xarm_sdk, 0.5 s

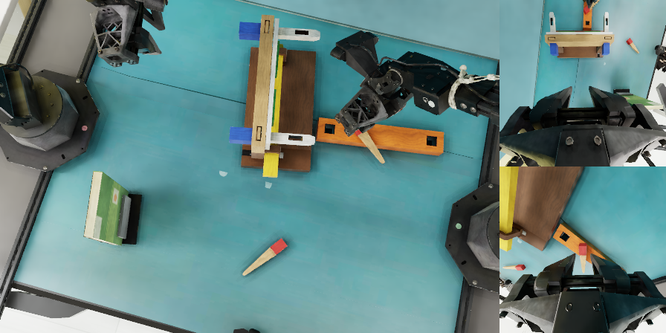R 152 -155 67, -9 8 -99, 73 -67 -12, 33. L 119 214 283, 8 -44 -89, -98 -17 0, 37. Camera -206 -21 979, 23 6 -97, 26 -97 0
right.set_servo_cartesian([151.7, -155.2, 66.8, -173.2, 0.1, 47.6])
right.set_gripper_position(434)
left.set_servo_cartesian([119.2, 214.2, 282.8, 179.9, -26.6, -79.9])
left.set_gripper_position(493)

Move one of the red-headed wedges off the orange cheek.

right.set_servo_cartesian([150.0, -153.7, 49.4, -173.0, 0.3, 47.5])
right.set_gripper_position(422)
left.set_servo_cartesian([119.3, 214.2, 282.8, 179.9, -26.6, -79.9])
left.set_gripper_position(500)
